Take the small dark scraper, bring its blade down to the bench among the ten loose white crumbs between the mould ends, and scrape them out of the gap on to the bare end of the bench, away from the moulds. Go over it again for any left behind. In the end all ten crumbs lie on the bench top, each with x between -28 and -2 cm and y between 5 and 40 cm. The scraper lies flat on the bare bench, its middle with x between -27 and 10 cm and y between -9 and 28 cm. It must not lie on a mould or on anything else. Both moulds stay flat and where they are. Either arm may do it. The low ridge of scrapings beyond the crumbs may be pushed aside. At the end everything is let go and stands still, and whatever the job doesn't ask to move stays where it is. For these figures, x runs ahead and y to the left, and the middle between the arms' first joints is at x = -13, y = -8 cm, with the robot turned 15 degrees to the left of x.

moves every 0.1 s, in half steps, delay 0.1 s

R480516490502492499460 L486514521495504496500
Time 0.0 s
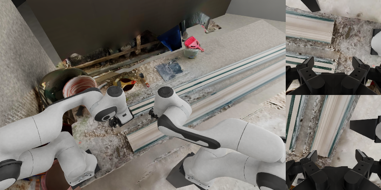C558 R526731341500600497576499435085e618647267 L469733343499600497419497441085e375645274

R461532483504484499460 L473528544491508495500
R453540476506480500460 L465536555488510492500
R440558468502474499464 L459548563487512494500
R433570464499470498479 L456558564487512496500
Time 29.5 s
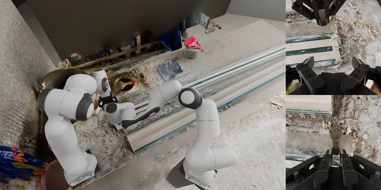C558 R457795364501600506415504447014e567688362 L438782392513590458405500470085e422646328

R502504507495502509490
R497510503493502508490
R494514500493502508490
R491516502493502508490
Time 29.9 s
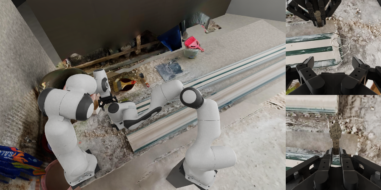C558 R459796365501600508415505448014e569688362 L438782392513590458405500470085e422646328

R491514502493502508490
R489510501493502508490e518536518
R487508501493502508490e516534517
R487506501491502508490
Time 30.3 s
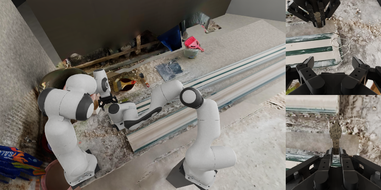C558 R459797365501600509415505448014e569689363 L438782392513590458405500470085e422646328

R487502501491502508490
R489500501491502508490
R489498503494500507490
R491498502496500505490
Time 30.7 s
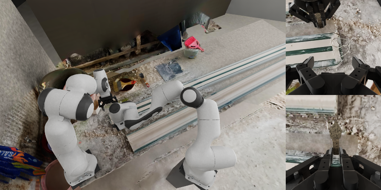C558 R459798365499600506414502448014e571692364 L438782392513590458405500470085e422646328

R493500502
R494500500
R496500501
R496498501
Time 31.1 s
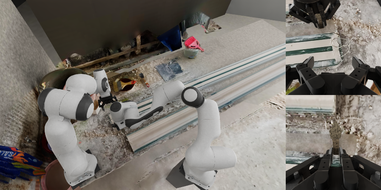C558 R458798365497600504414499449014e572694365 L438782392513590458405500470085e422646328

R497498503
hold
hold
hold
hold
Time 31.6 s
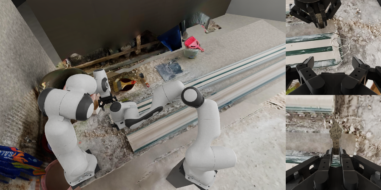C558 R457798365496600504414499448014e572694365 L438782392513590458405500470085e422646328

hold
R503502503
R505502504
R506502502
R504500501
hold
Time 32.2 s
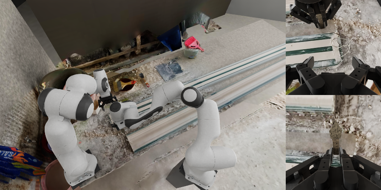C558 R457798365496600504414499448014e571694365 L438782392513590458405500470085e422646328

hold
hold
hold
hold
hold
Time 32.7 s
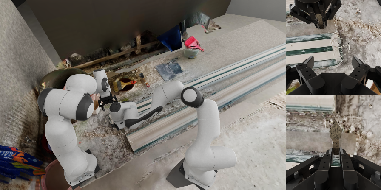C558 R457798366497600505415500448014e571693365 L438782392513590458405500470085e422646328

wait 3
R512492501498508499490
R522482504498516499490
R540482512498532499490
R558484515498542499490
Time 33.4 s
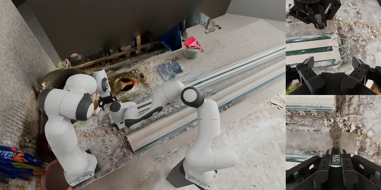C558 R458797367497600506413500451014e572692365 L438782392513590458405500470085e422646328

R573488515498550499490
R580492513496552501490
R581492509496554501490
R573492507495550503490
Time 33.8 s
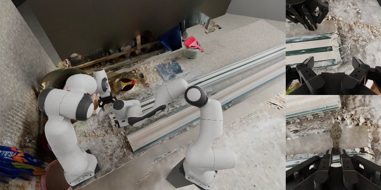C558 R466797371499600507404502472014e577689364 L438782392513590458405500470085e422646328

R554492499497538503490
R547490495497532503490
R540490493497530503490
R536490492497528503490
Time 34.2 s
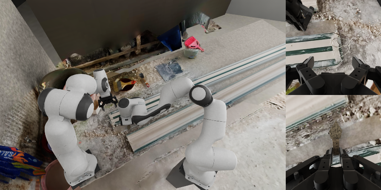C558 R474797374501600507400501490014e583686364 L438782392513590458405500470085e422646328

R531490492497526503490
R527492491495520503490
R524496490495516503490
R520502489495514503490e514486494
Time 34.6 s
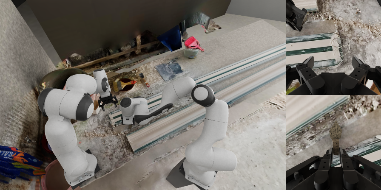C558 R477796375501600507400501501014e585685363 L438782392513590458405500470085e422646328

R518506489497514503490e512488495
R518508489497514503490
R516506488498510501490
R512502487498508501490
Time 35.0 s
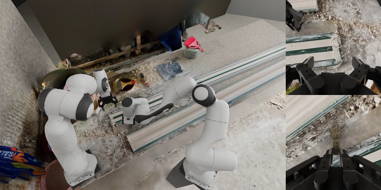C558 R479798375501600507400501505014e585684363 L438782392513590458405500470085e422646328

R510498488497506503490
R508496488497506503490
R508496488497504503490
R508498488
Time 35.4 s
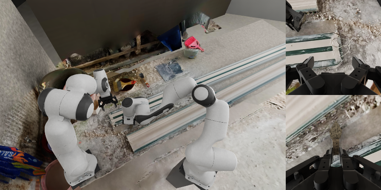C558 R479798375501600507400501507014e586684363 L438782392513590458405500470085e422646328

R507498490
R507496492
R504496495
R501496498
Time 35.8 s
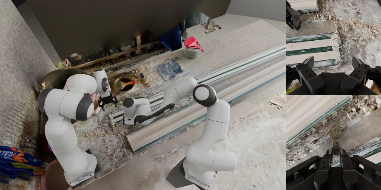C558 R480798374501600506400500508014e587683363 L438782392513590458405500470085e422646328

R496496499
R496496499
R496498499
hold
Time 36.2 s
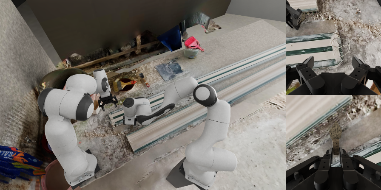C558 R480798374500600506400500508014e587683363 L438782392513590458405500470085e422646328

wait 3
R496506499
R492512498502500499490
R489518495
R485522494
R485526494
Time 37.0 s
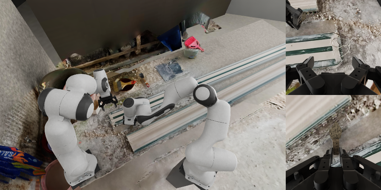C558 R480798373500600506400500509014e587683363 L438782392513590458405500470085e422646328

R486528498
R487526502
R486526506
R485524508
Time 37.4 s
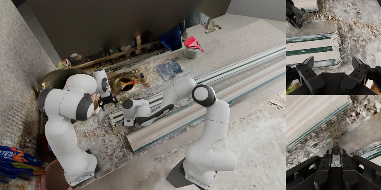C558 R480799372501600505400501509014e585683363 L438782392513590458405500470085e422646328

R485524508
R483522510
R483522510
R481522509
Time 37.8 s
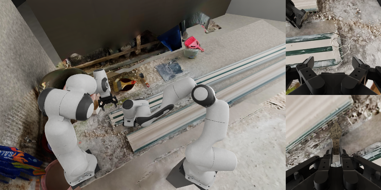C558 R480800371502600505400501509014e585683363 L438782392513590458405500470085e422646328

R481522509
R481524509
R480524511
R478524510
R478524510
R478524510
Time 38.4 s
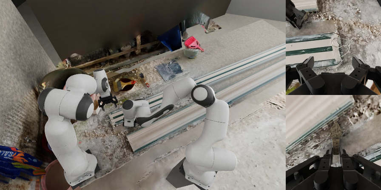C558 R481801371502600505400502509014e585683363 L438782392513590458405500470085e422646328

R478522510
R478522510
R478520510
R478520510
R479518507
R484514504
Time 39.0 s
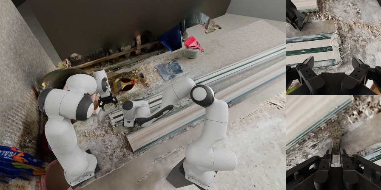C558 R480802372501600507400501508014e584684363 L438782392513590458405500470085e422646328

R489508503
R496508501
R500508500
R502508499
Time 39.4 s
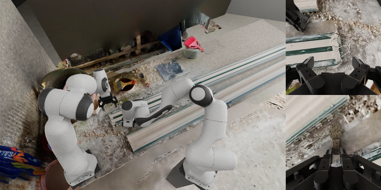C558 R478803373501600507400500508014e583686364 L438782392513590458405500470085e422646328

R502508499
R493508494502498501490
R486508490
R475508485
R468508480502498499490
R463508477501494498490
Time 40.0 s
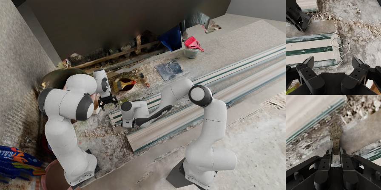C558 R476803372500600508400499507014e582686364 L438782392513590458405500470085e422646328

R465508475501492498490
R467508476501492498490
R469508477499490498490
R471508479499488498490
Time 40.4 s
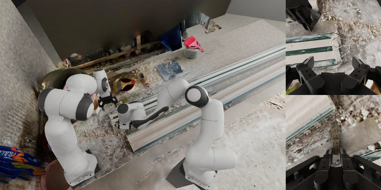C558 R470803369499600509400498504014e577687363 L438782392513590458405500470085e422646328

R473508480499486496490
R473508480499482496490
R473508478499480496490
R473508478499474496490
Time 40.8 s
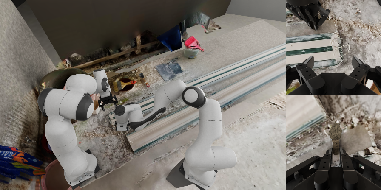C558 R465803366498599510400498499014e573688363 L438782392513590458405500470085e422646328

R474508476497470495490
R474508476497462495490
R474508474497456495490e475512499
R477508471497450495490e478512498
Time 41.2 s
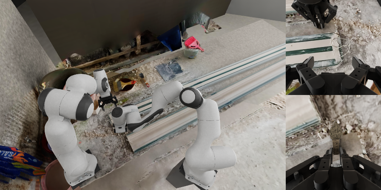C558 R460803363497599510401498485014e569690363 L438782392513590458405500470085e422646328

R478508467499446496490
R480508463499446498490
R480508461497448497490
R481508459497456497490
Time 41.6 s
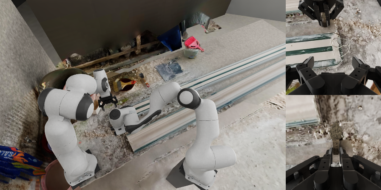C558 R456803360496599511407500462014e566690362 L438782392513590458405500470085e422646328

R481508457496462499490
R480508455496470499490
R480510453496474499490
R481510451494478498490
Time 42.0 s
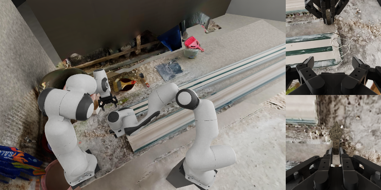C558 R453803356495599511415501448014e564691362 L438782392513590458405500470085e422646328

R481510449494482498490
R481508449494486498490
R481510449494490498490
R481508451494492498490
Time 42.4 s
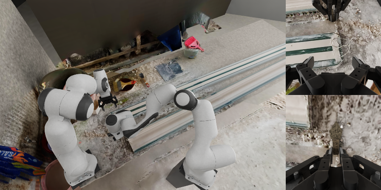C558 R450803351494599511418501442014e561691361 L438782392513590458405500470085e422646328

R480508453494494498490
R480508455494496498490
R479508457
R476508460
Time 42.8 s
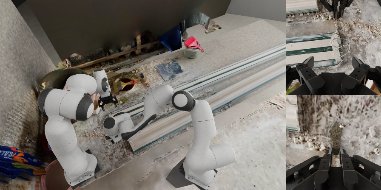C558 R446803346493599510420500440014e558692360 L438782392513590458405500470085e422646328

R476508462
R473508463
R473508465
R500500500500500500490
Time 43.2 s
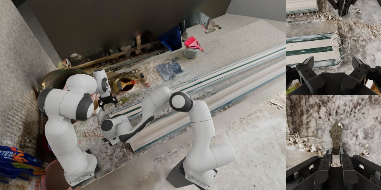C558 R443803342492599510420499439014e555694359 L438782392513590458405500470085e422646328

R500500500
R507500504
R508500507
R506504500499500498490
R504510493497500495490
R496510486
R490508478
R481508474497502495490
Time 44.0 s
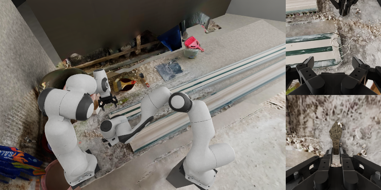C558 R442803341492599510421499439014e553694358 L438782392513590458405500470085e422646328

R473510469497504495490
R470510468497504495490
R468510468497504495490
R478510475495502494490
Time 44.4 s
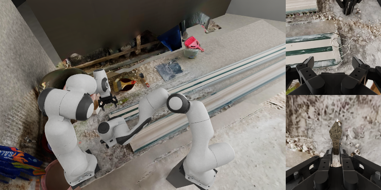C558 R438803339492599511420500440014e550695357 L438782392513590458405500470085e422646328

R489510482495502496490
R504510493495502496490
R515510500495502496490
R520510504495502496490
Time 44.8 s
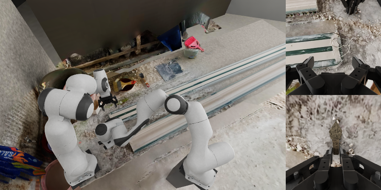C558 R435803337492599511420500440014e548696356 L438782392513590458405500470085e422646328

R522510504495502496490
R525508507495502496490
R530508511495502496490
R535508514495502496490
R535508514495502496490
R538510513495502494490
R538510513495502494490
R537510509495502494490
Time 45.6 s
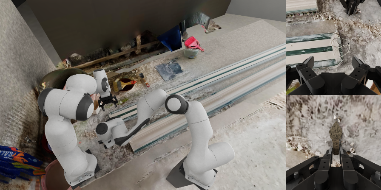C558 R436803338491599511420499441014e549696356 L438782392513590458405500470085e422646328

R535510508495500494490
R536510506495500494490
R536510506495500494490
R534510506495500494490
R534510506497500495490
R534510504497500495490
R534510504497500495490
R536490506494500492490
R538472507493500490490
R555452520493510490490
R568432530495516490490
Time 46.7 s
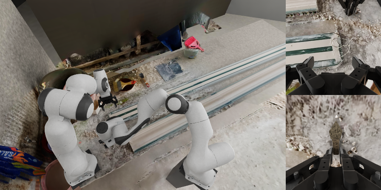C558 R437803340492599510418499442014e550695357 L438782392513590458405500470085e422646328

R586434541496526493490
R601442546500536494490
R600456537502534492490
R605466534502536492490
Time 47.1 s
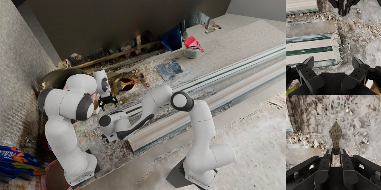C558 R444798347494599508411498454014e557693360 L438782392513590458405500470085e422646328

R605470532502538492490
R590470526502534494490e556428485
R595470532502536494490e559424482
R598470535501538496490
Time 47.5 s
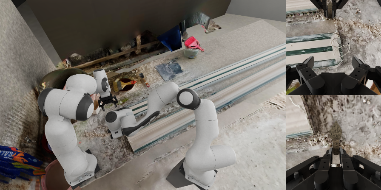C558 R454797353497600509404500471014e565688361 L438782392513590458405500470085e422646328

R589472530502534494490
R596476534502536494490
R600478537502540494490
R589480530501536496490
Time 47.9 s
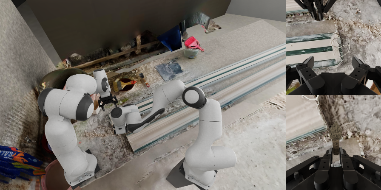C558 R464796360500600510401501490014e572684361 L438782392513590458405500470085e422646328

R594480534501538496490
R600480535501540496490
R590480528502534494490e544432463
R596480530502536494490e543428460
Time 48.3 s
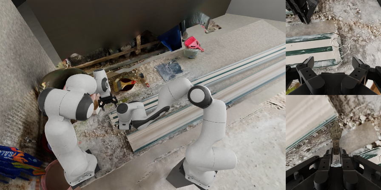C558 R474796367501600510400501509014e579680360 L438782392513590458405500470085e422646328

R596482530502538494490
R590482526504536495490
R585486523502532494490
R579488516502528494490
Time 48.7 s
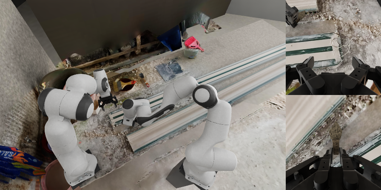C558 R483795374503599509404501527014e585676359 L438782392513590458405500470085e422646328

R569492512500524494490
R560492507499522496490
R554492501499518496490
R545496496501512496490
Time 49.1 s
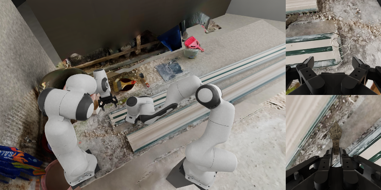C558 R490796378505599509407501538014e588674358 L438782392513590458405500470085e422646328

R538500490501508496490
R534504489502506494490
R531506488502504494490
R529506492502504494490
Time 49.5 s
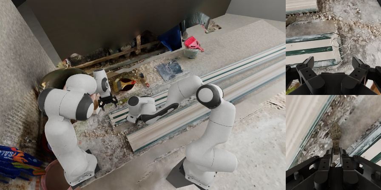C558 R492797378505600508409501542014e589674358 L438782392513590458405500470085e422646328

R523502492
R521498492
R517494490
R517492490
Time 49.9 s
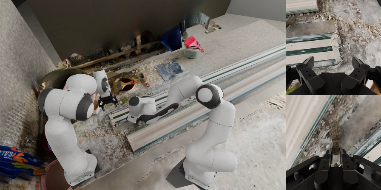C558 R493799378506600508410502543014e589674358 L438782392513590458405500470085e422646328

R517492490
R517492490
R517490492
R514490496
R511492499
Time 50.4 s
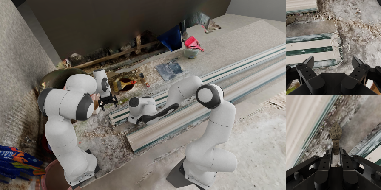C558 R494799378507599509410502543014e589673357 L438782392513590458405500470085e422646328

R507494498
hold
hold
R497504497
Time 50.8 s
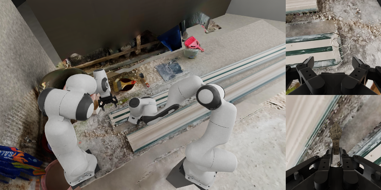C558 R496797378508599510410503543014e588670355 L438782392513590458405500470085e422646328

R496504499
R496504499
R496504499
R496504499
R496504499
R496504499
R496504499
R496504499
R496502499
R496502501
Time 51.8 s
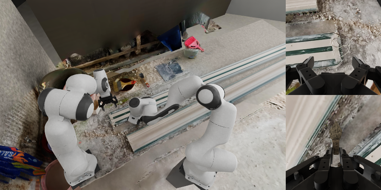C558 R496798377508599509410503543014e588671355 L438782392513590458405500470085e422646328

R497500503
R496498505
R498498506
R498498506
R499498504
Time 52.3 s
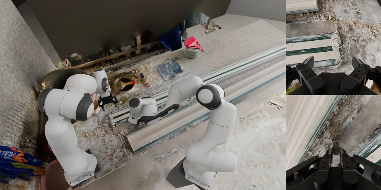C558 R495798377508599509410503543014e589671355 L438782392513590458405500470085e422646328

hold
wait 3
R500504500501498502490
R498508501505498506490
R498512501505498506490
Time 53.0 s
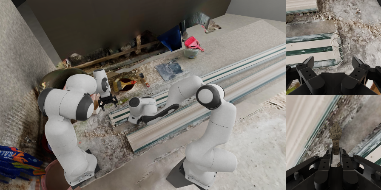C558 R495798377507599509410503543014e589671356 L438782392513590458405500470085e422646328

R498518501505498504490
R500520500
R501520498
R498518499
